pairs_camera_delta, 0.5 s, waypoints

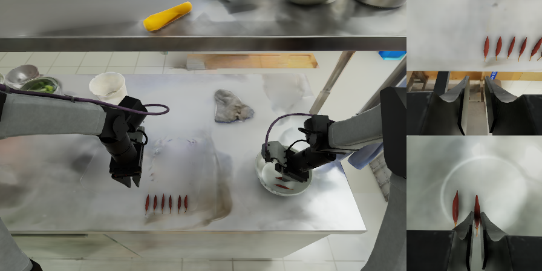R 265 136 733, -43 43 79, 22 -80 55, 8. L -198 131 640, 2 56 83, 100 -4 0, 20. Camera 700, -1 -58 -82

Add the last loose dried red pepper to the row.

R: position x=-1 y=-19 z=-27 rotation rx=+3.1 ry=+0.9 rz=+1.6 grip=-1 | L: position x=-89 y=+11 z=-22 rotation rx=-1.2 ry=+0.1 rz=+1.1 grip=+1
